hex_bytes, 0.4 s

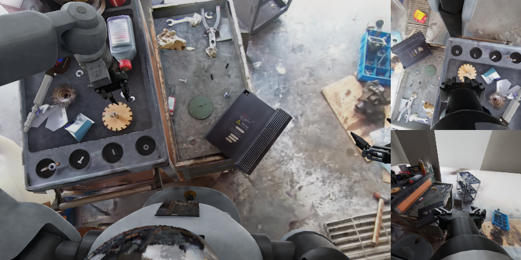R 447 688 191, -27 57 77, 94 -2 35, 102. L -221 791 294, 7 98 -17, -94 0 -35, 29. Camera 868, 0 97 25, 100 0 0

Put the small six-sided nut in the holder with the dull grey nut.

80080080080080080000065971F9CA7CF7F0939B2D
